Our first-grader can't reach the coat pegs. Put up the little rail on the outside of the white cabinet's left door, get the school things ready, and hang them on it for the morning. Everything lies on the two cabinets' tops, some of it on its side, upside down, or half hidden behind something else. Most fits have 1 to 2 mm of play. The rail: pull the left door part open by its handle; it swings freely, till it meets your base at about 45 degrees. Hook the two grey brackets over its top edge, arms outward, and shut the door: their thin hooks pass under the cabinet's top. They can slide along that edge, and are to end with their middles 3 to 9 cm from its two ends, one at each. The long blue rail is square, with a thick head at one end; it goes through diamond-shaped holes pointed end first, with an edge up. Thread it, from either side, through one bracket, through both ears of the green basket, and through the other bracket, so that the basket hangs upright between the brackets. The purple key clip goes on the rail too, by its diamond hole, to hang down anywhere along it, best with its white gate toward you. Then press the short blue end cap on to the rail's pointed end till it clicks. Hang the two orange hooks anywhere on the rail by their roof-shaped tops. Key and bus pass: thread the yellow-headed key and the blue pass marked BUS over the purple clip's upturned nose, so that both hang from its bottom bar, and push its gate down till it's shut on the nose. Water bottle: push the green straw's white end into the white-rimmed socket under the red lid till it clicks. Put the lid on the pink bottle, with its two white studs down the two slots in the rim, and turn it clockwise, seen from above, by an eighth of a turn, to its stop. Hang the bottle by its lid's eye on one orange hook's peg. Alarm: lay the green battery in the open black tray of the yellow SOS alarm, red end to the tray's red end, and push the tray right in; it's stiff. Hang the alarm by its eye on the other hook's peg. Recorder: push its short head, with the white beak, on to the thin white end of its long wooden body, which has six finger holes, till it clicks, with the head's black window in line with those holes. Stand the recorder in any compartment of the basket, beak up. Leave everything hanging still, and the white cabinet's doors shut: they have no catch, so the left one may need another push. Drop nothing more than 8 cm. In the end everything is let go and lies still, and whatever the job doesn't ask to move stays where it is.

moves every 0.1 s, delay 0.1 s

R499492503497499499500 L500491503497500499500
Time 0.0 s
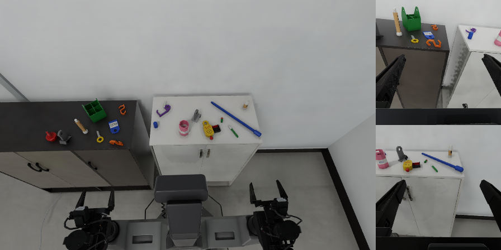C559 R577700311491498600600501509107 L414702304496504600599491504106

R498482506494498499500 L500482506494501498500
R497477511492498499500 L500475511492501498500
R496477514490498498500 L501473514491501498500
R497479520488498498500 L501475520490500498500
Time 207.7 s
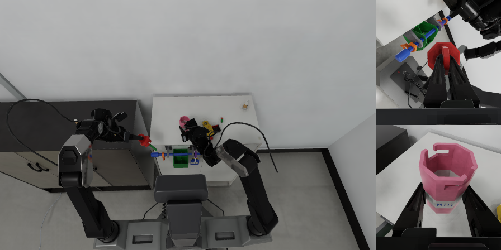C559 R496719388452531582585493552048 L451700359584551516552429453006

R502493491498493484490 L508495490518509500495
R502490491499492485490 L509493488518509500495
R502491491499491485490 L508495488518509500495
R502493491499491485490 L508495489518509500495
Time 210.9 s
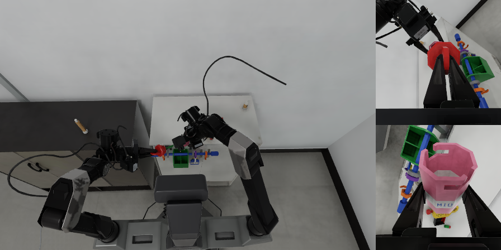C559 R499709361464591521458464584048 L470688337596523517491580441006

L508505501505503500495
L505503500503502500495
L503502499
L501501498
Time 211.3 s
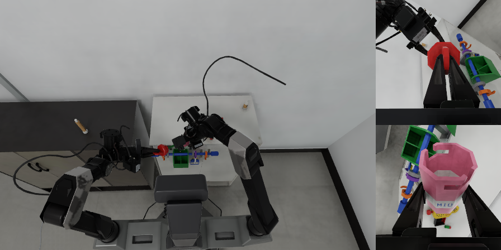C559 R499709360464591520458465584048 L472690338596523516490583445006

L501501498
hold
hold
hold
hold
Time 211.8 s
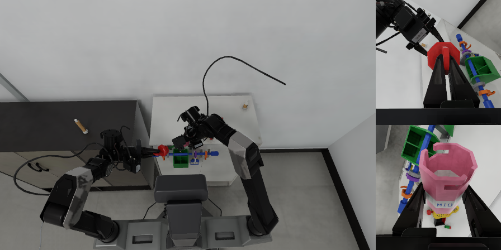C559 R499709360464591520458465584048 L472690338596523516490583445006

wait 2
R500501499 L507504505
R500503497 L514508510
R500502498 L517511512
L517511512
R499497500 L516510511
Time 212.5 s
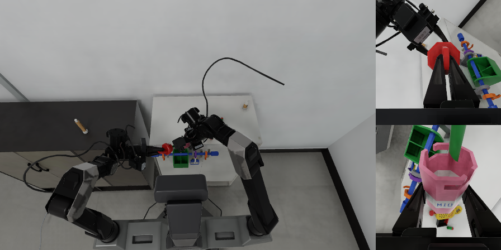C559 R500711360465592519457467584048 L478693342596523516489583445006

R499497500 L514507510
R499497500 L512506508
R499498500 L507502505
L506502504
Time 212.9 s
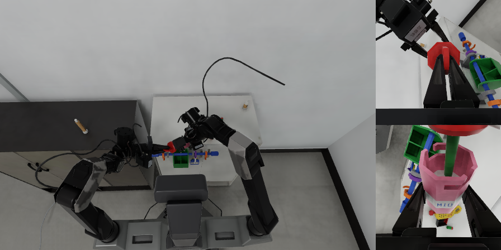C559 R499710359464591519458466584048 L482696345596523516489583445006

L506502505
L506502505
L506503505
L506502505
